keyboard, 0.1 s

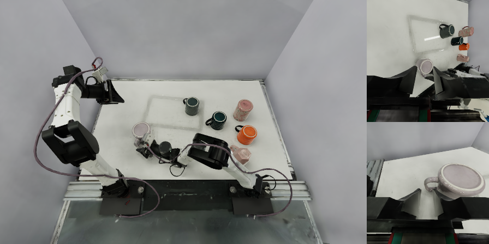R -239 809 329, -94 6 35, 35 -1 94, 32. L -321 616 492, 58 65 50, 81 -53 -24, 46. Camera 858, 0 86 51, 100 0 0

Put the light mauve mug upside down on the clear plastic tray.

R> a4 w2 x1
